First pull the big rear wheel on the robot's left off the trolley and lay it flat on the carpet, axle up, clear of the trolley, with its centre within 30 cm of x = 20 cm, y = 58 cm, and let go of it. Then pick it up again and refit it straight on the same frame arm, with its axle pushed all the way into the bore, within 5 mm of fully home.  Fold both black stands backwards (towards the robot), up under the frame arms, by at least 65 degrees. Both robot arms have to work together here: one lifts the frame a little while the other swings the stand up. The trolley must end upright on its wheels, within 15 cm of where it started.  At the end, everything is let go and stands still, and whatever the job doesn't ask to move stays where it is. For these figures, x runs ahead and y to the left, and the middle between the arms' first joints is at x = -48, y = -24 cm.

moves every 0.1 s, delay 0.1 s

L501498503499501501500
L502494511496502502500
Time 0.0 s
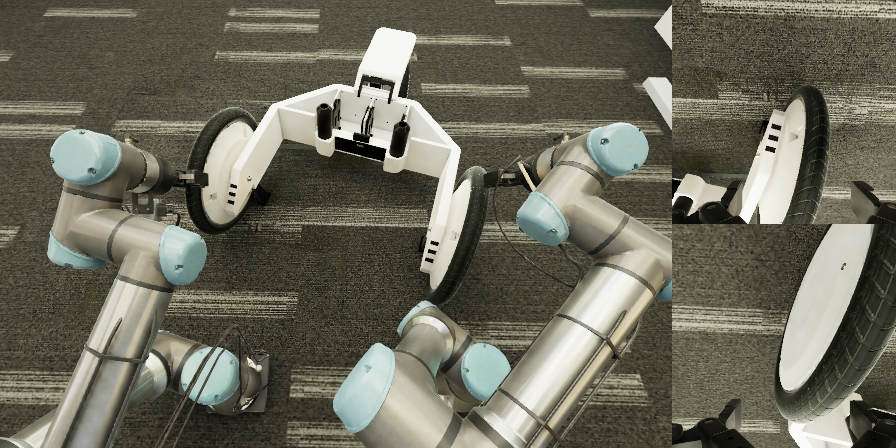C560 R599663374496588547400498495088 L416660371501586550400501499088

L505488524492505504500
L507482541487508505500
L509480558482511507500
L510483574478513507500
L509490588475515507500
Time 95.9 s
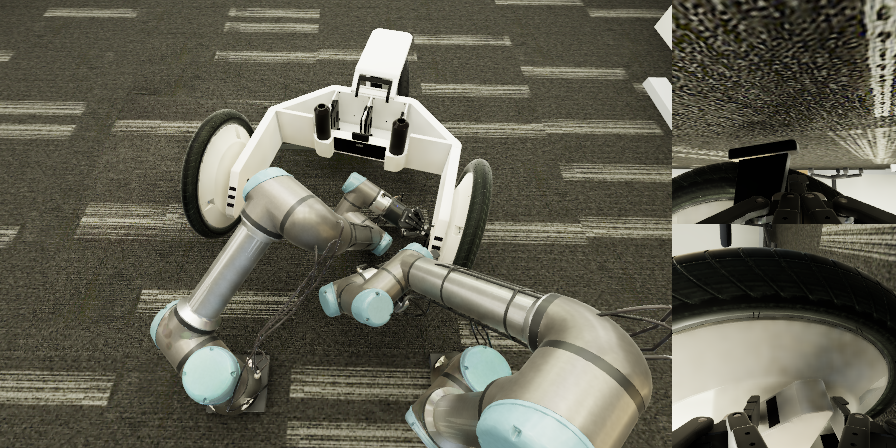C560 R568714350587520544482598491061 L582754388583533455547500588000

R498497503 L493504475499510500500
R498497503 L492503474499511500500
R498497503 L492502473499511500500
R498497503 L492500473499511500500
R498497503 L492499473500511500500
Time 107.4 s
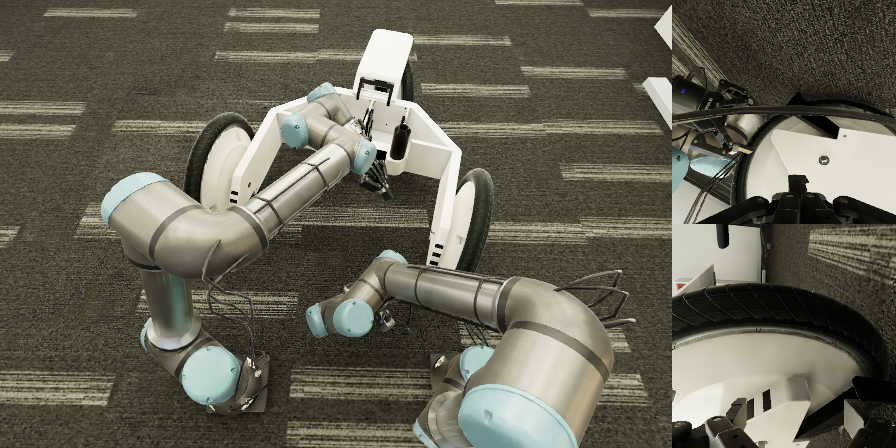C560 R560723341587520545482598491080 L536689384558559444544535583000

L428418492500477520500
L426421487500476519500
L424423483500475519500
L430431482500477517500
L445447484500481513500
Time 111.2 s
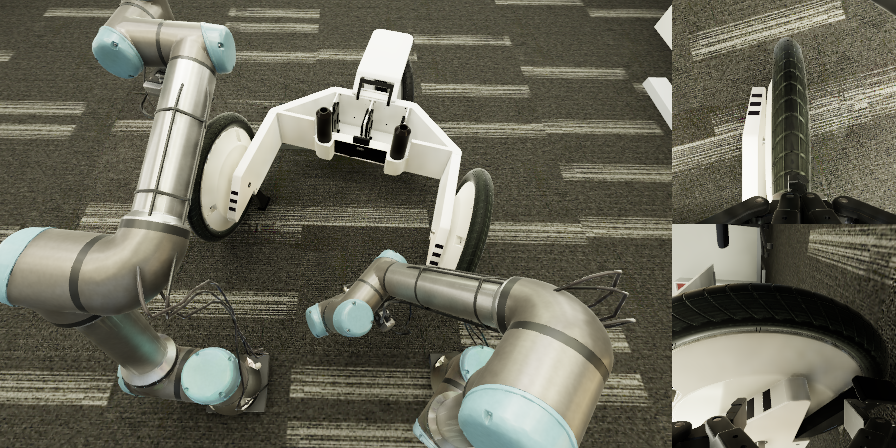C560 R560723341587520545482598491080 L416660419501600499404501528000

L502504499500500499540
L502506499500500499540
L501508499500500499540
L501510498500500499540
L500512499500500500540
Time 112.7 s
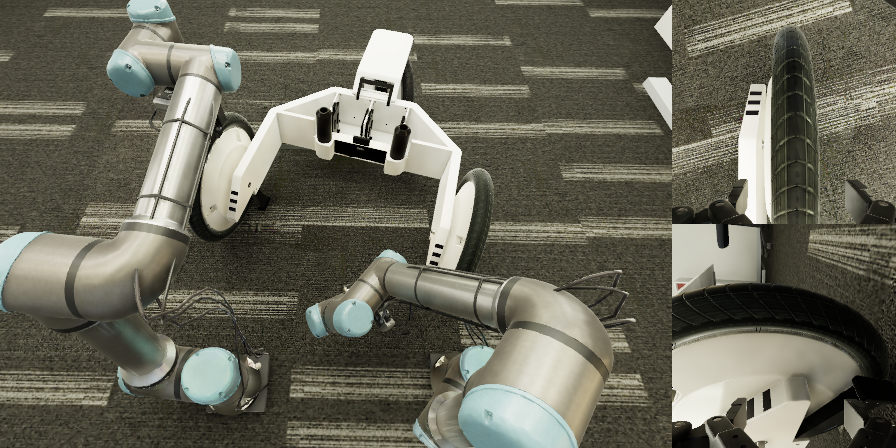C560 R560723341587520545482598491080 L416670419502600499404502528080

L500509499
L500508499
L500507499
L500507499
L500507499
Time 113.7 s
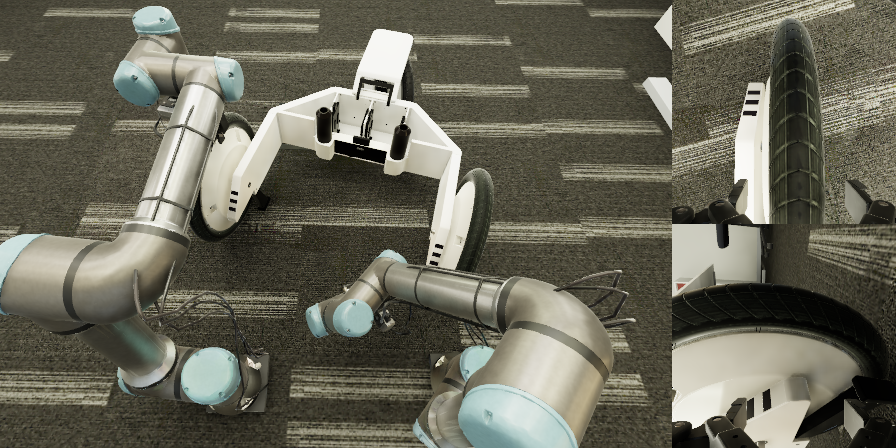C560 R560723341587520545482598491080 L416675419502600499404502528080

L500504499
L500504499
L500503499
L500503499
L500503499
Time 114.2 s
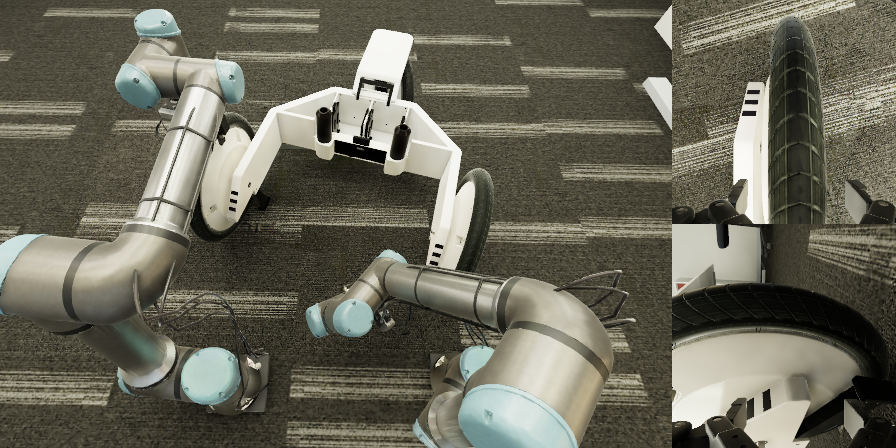C560 R560723341587520545482598491080 L416677419502600499404502528080

L500503499
L500504499
L500504499
L500504499
L500503499
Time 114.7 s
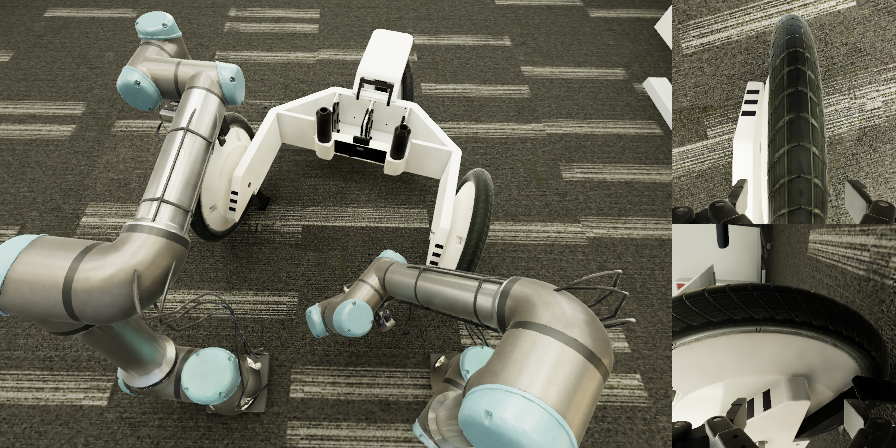C560 R560723341587520545482598491080 L416678419502600499404502528080

hold
hold
hold
hold
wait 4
L500500500500500500460
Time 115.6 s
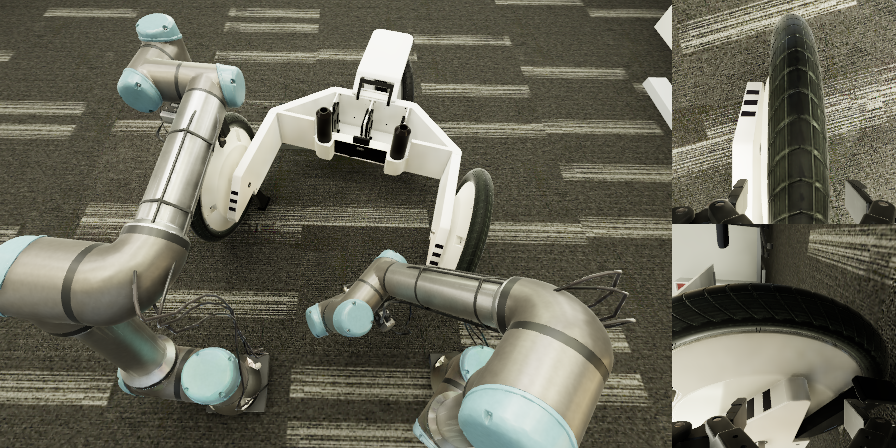C560 R560723341587520545482598491080 L416678418502600499404502528080

L500500500500500500460
L500500500500500500460
hold
L500500500500500500460
L500500500500500500460
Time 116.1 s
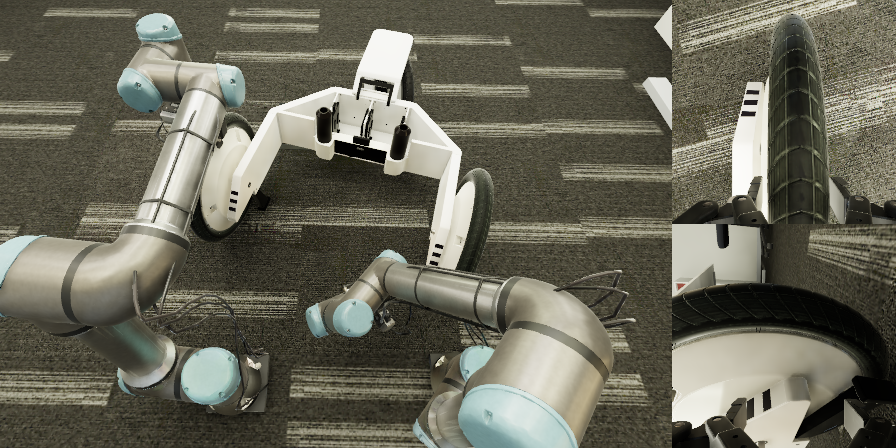C560 R560723341587520545482598491080 L416678418502600499404502528052

L500500500500500500460
L500500500500500500460
L500500500500500500460
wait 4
L500498500
L500497500
L502497500
L503497499
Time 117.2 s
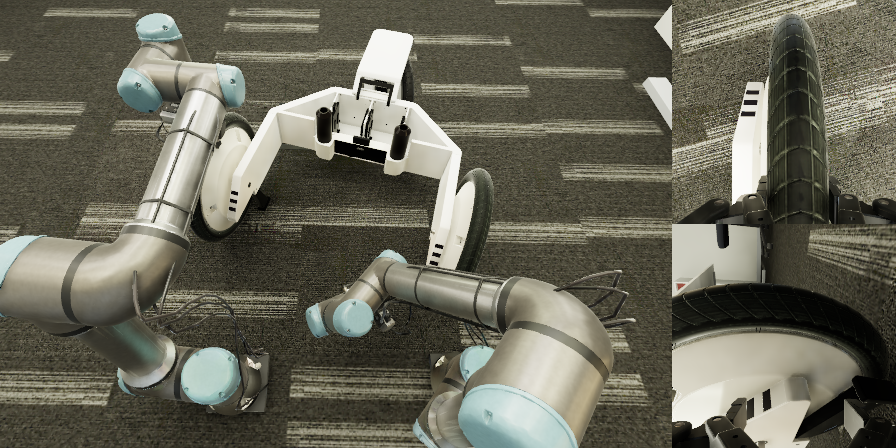C560 R560723341587520545482598491080 L416678418502600499404502528046

L505497500
L506497500
L505497500
L505497499
L504498499
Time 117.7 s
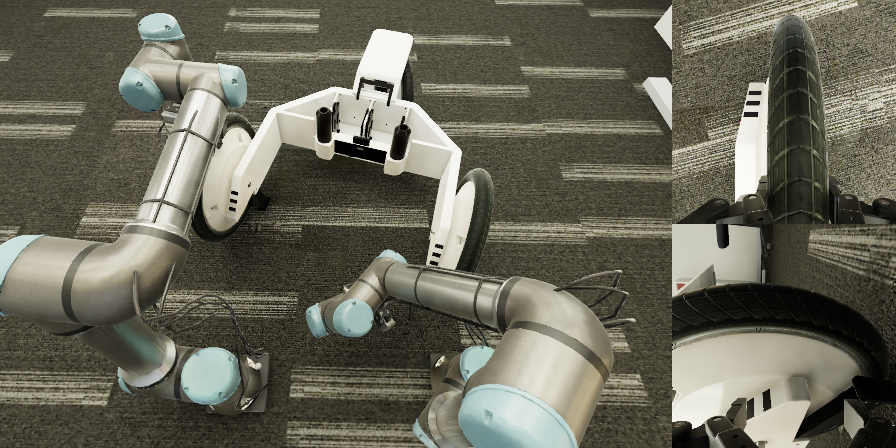C560 R560723341587520545482598491080 L417678418502600499404502528046

L504498499
L504498499
L504498499
L504498500
L504498500
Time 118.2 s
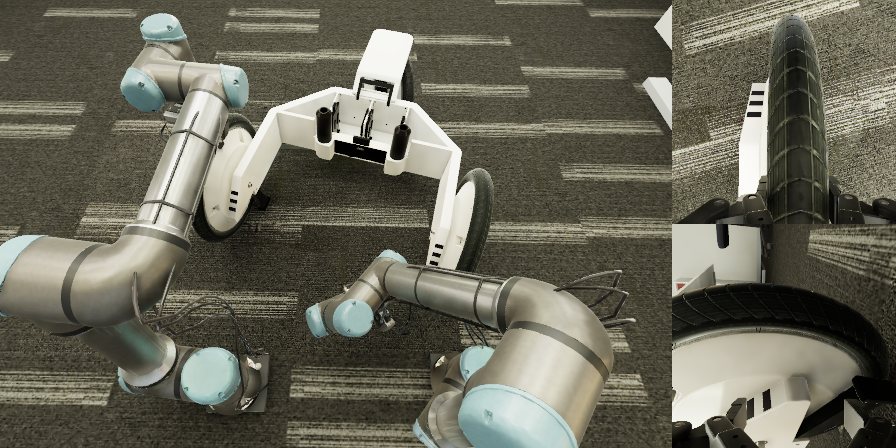C560 R560723341587520545482598491080 L419678418502600499404502528046

L504498500
L504498500
L504498500
L504498499
L504498499
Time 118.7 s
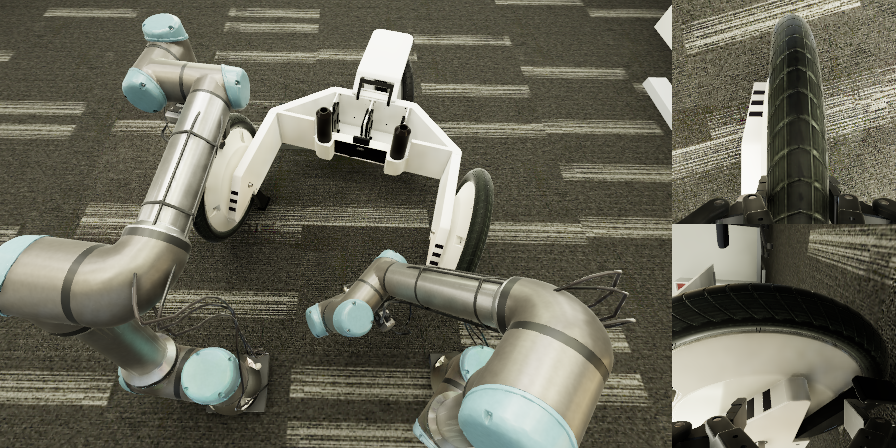C560 R560723341587520545482598491080 L419678418502600499404502528046

L504499499
L503499500
L503499500500500499534
L502499500500500499534
L502499500500500499534
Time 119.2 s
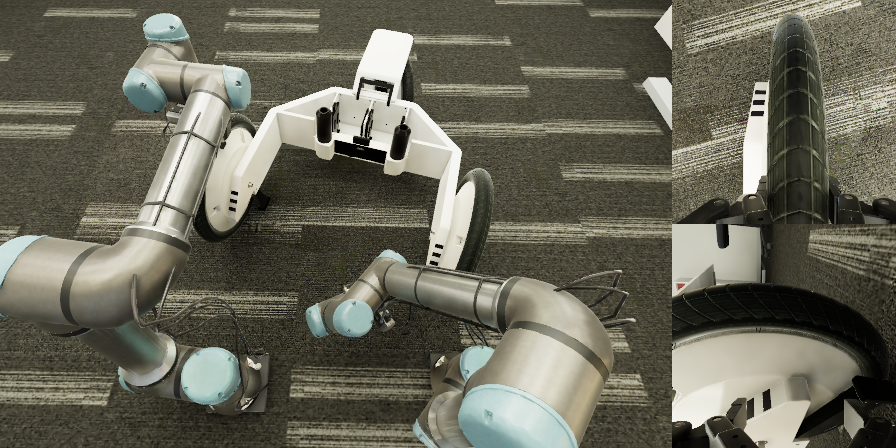C560 R560723341587520545482598491080 L420678418502600499404502528046

L502499500500500499534
L502499500500500500534
L500499500500500500519
hold
hold
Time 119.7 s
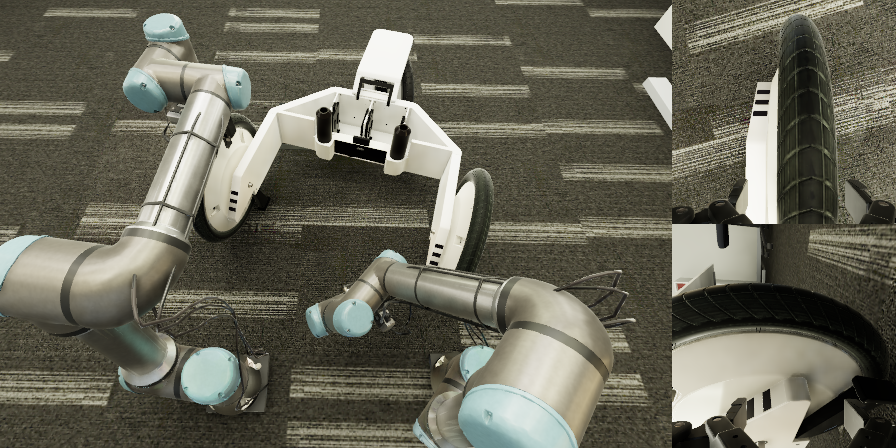C560 R560723341587520545482598491080 L421678417502600499404502528080

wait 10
R499501500500501501500
R497505501500503503500
R493511503499506507500
R487519506499510512500
R479527510499513518500
R470535516498515524500
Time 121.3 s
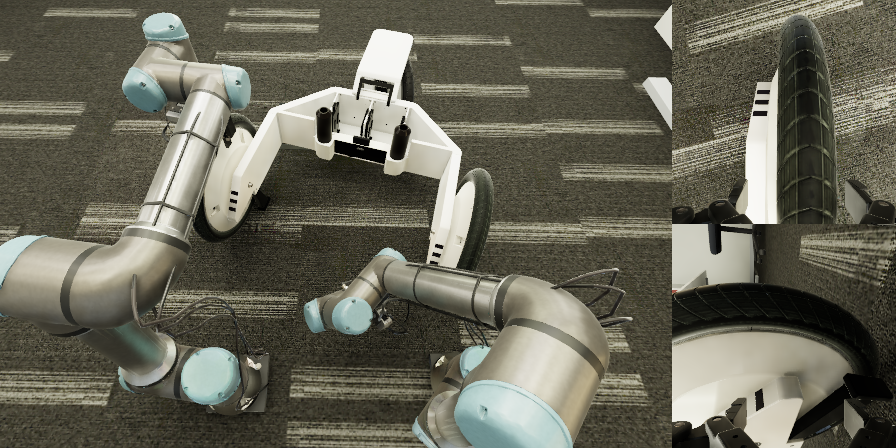C560 R559725342588524541477597491080 L420678417502600499404503528080

R460542522498515529500
R449547530498514534500
R439548539498512539500
R429547549498509542500
R421543558499505544500
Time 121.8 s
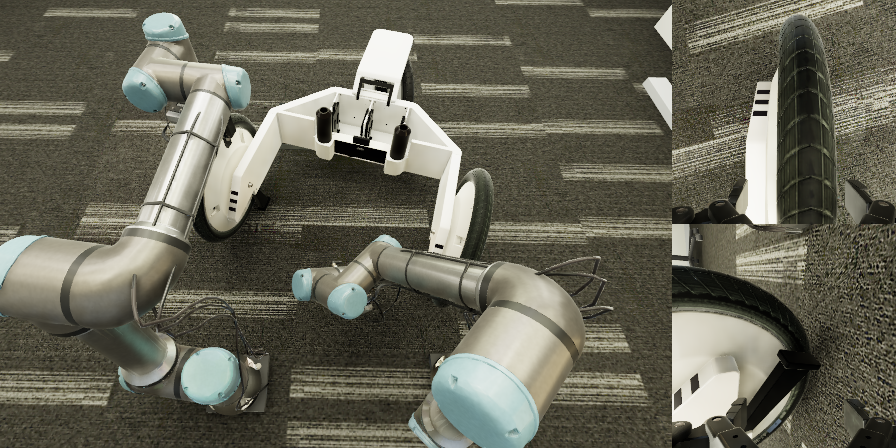C560 R547737348581551527448585494080 L420678417502600499404503528080

R415536566501501544500
R413527571503497543500
R415517573505494540500
R421508571506492536500
R430501565507492531500
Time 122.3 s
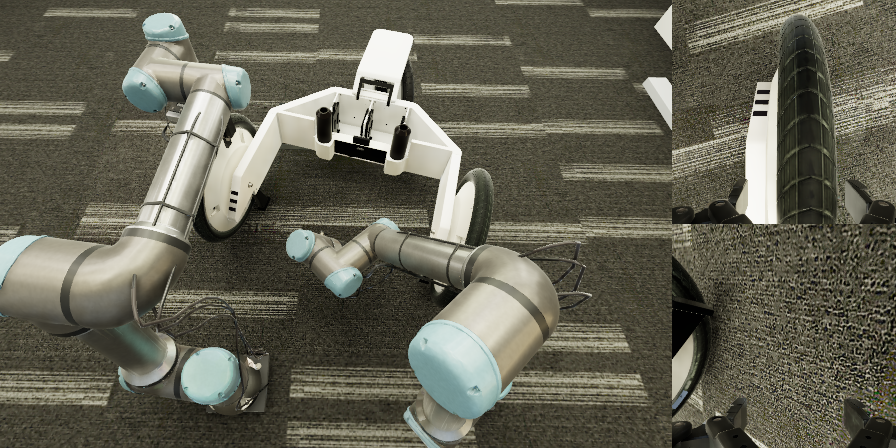C560 R522748366551582525416554495080 L420678417502600499404503528080

R443496555506492525500
R458495542505494518500
R473496528504496512500
R484497516502497507500
R492498509501499504500
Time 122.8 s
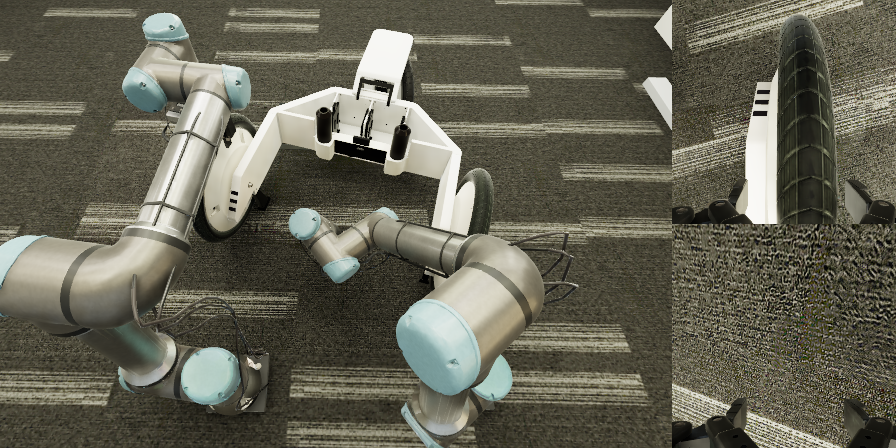C560 R505748380528590533406532491080 L420678417502600499404503528080

R496499504
R498499503
R499500502
R499500501
hold
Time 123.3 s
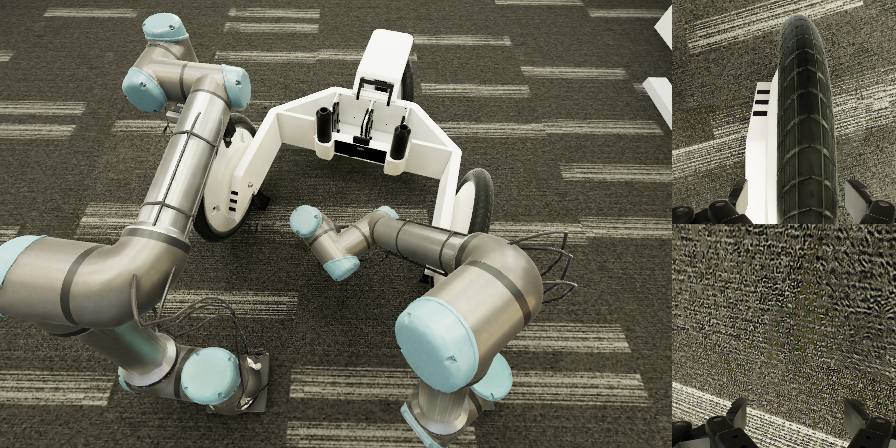C560 R504748382525591533405530490080 L420678417502600499404503528080

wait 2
R497501502500499501500
R488504509500497504500
R475509520500494509500
R459514535500490515500
R442517550501486521500
R428518564503481526500
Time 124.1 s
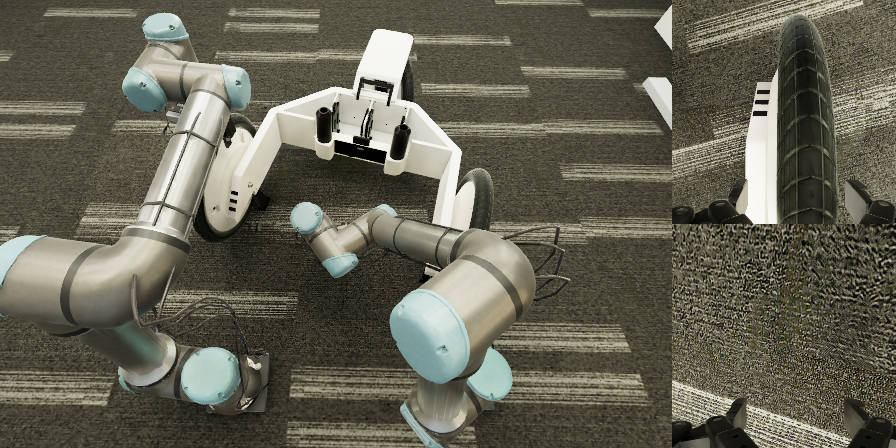C560 R498749386518592534404523486080 L420678417502600499404503528080

R417516575507476530500
R411512584511472532500
R409505588515467533500
R413498589520464533500
R420491585525462532500
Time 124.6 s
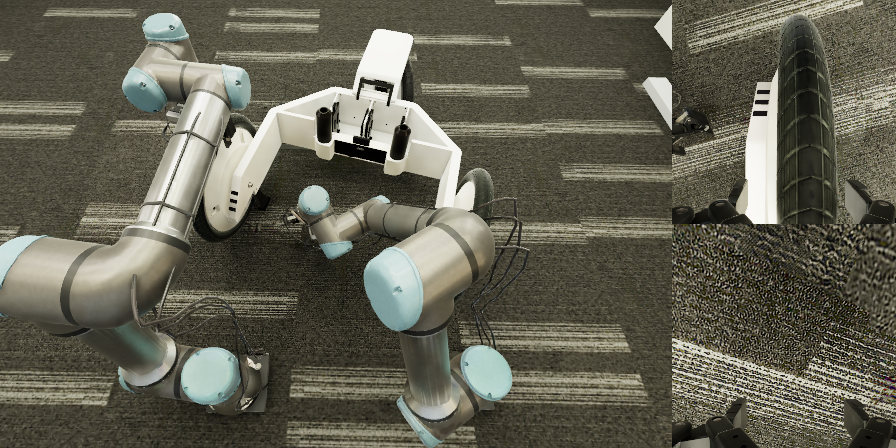C560 R473754408480590539407495463080 L420678417502600499404503528080

R430486578529461530500
R441482567532462527500
R453481554534464523500
R465482541533468520500
R476484530531472516500
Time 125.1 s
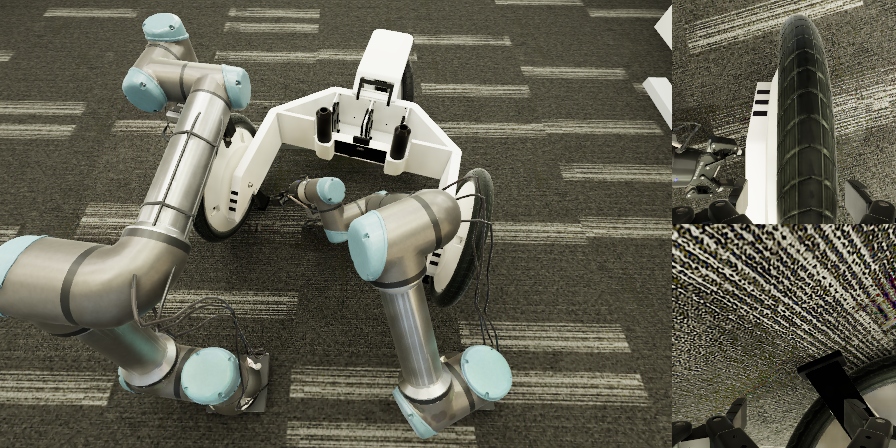C560 R451750430438564545433485427080 L420678417502600499404503528080

R484487520527478512500
R491491512520484508500
R495495506513490505500
R498497503508494503500
R499499501504497501500
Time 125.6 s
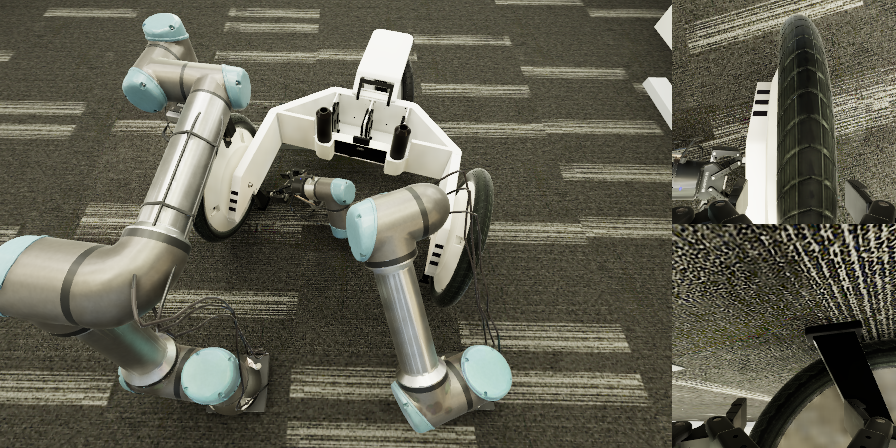C560 R446747436421544543452498412080 L420678417502600499404503528080

hold
hold
hold
hold
hold
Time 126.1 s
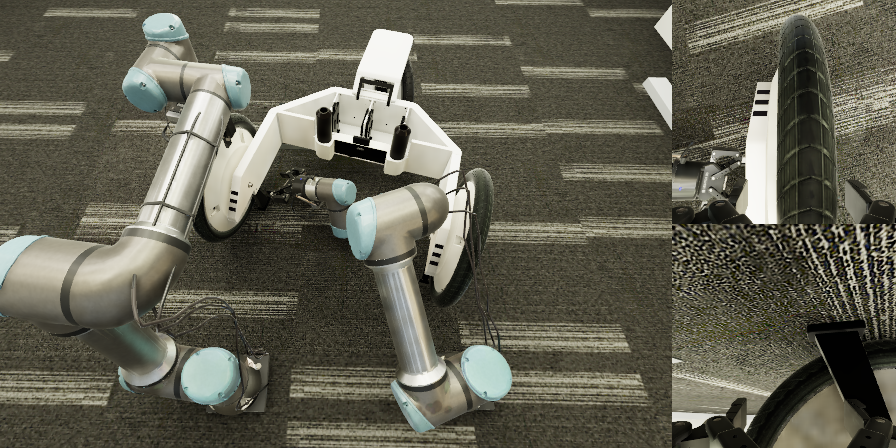C560 R446746437420542542454500411080 L420678417502600499404503528080

L499493499503499502500
L496472495509497505500
L491440488518494509500
L484402478530489513500
L476365463542484515500
L479385467536486512500
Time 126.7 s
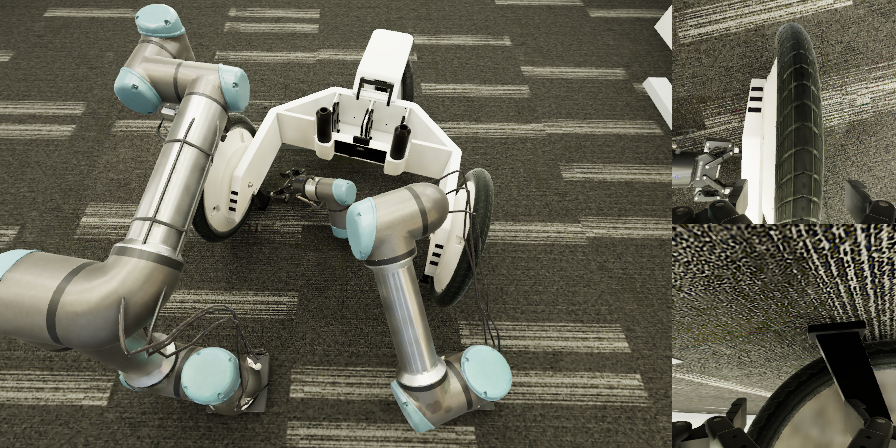C560 R446746437420543542453500412080 L419666415495599512403492523080

L469363452544481510500
L475398461533486506500
L463376443542481503500
L470406454532486501500
L456384433542481498500
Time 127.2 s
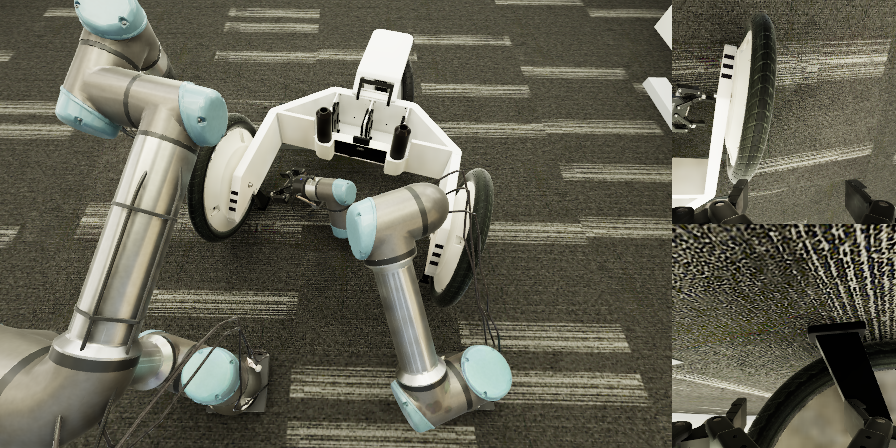C560 R446747437420543542453500412080 L411629403479586547403476500080

L464412446532485497500
L449396425540481493500
L459422440531485494500
L445413423537483490500
L436415413539482487500
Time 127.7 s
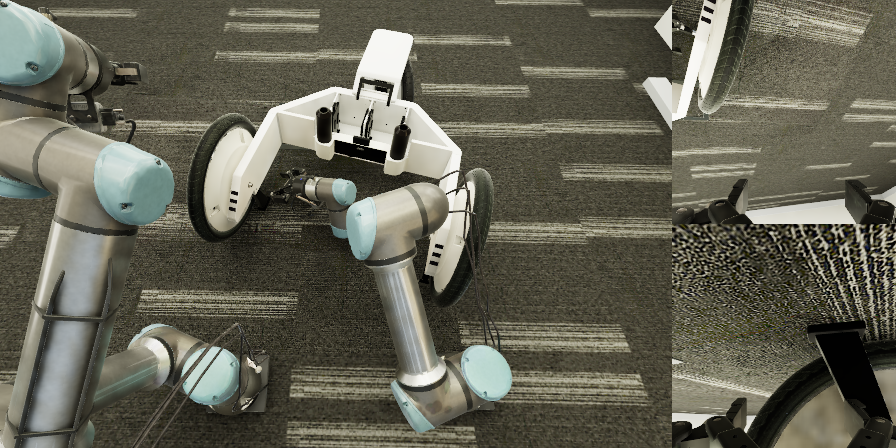C560 R446746437420543542453500412080 L399599384470564571405483475080

L446434429532485489500
L445442430530486488500
L455458444523489490500
L468472460516493492500
L479483474510496495500
